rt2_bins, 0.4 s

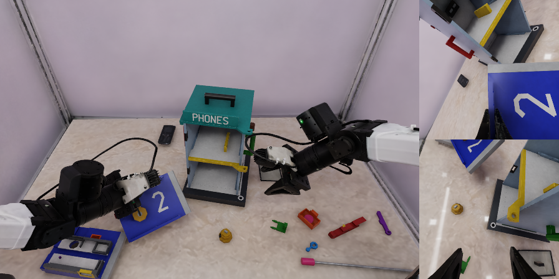R 272 -139 148, 14 68 -72, 98 0 19, 59. L 274 169 140, 72 -56 -41, -67 -41 -62, 7. Camera -174 19 664, 76 -2 -65, -2 -100 0

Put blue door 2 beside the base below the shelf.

0 128 128 128 127 127 127 90 112 100 142 138 85 89 255
